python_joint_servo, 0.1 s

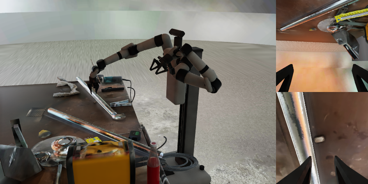R joints -66 24 -63 -43 -9 5 -72, 576 -267 94, 0 0 -100, 100 3 0, 35. L joints 37 72 116 -141 20 -68 -85, 280 249 380, 78 -2 -63, 2 100 -1, 89. Camera 923 1696 816, -33 -88 -34, -94 35 0
right.servo_j([-1.159, 0.426, -1.107, -0.746, -0.152, 0.093, -1.256])
right.gripper.move(0.035)
left.servo_j([0.654, 1.251, 2.030, -2.468, 0.355, -1.195, -1.486])
left.gripper.move(0.089)

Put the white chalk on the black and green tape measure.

right.servo_j([-1.154, 0.426, -1.101, -0.741, -0.156, 0.079, -1.258])
right.gripper.move(0.034)
